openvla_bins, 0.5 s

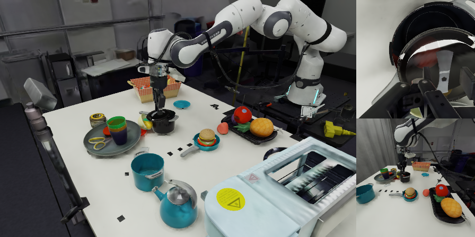R -88 -36 1087, -4 90 43, 32 42 -85, 39. Camera 622, -1 -87 -50

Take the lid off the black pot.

128 127 128 128 128 128 116
